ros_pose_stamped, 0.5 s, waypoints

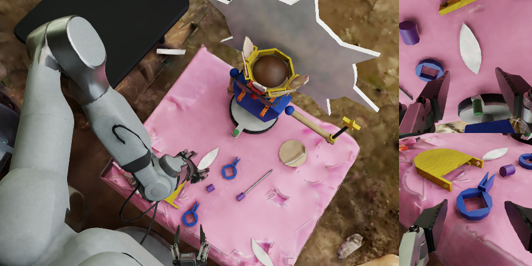R 177 51 31, 71 60 -37, 67 -74 8, 64. L 344 143 64, 49 -9 -87, 21 98 1, 49. Camera 158 -1 1275, 20 16 -97, 64 -77 0
right_pose: {position: {x: 0.1766, y: 0.0511, z: 0.0311}, orientation: {x: -0.766, y: -0.317, z: -0.534, w: 0.168}}
right_gripper: {position: 0.0645}
left_pose: {position: {x: 0.3439, y: 0.1433, z: 0.0643}, orientation: {x: 0.103, y: 0.961, z: -0.021, w: 0.257}}
left_gripper: {position: 0.0490}

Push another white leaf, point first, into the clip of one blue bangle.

right_pose: {position: {x: 0.1784, y: 0.0523, z: 0.0297}, orientation: {x: -0.766, y: -0.317, z: -0.534, w: 0.169}}
right_gripper: {position: 0.0647}
left_pose: {position: {x: 0.3462, y: 0.1423, z: 0.0360}, orientation: {x: 0.066, y: 0.963, z: -0.019, w: 0.259}}
left_gripper: {position: 0.0493}
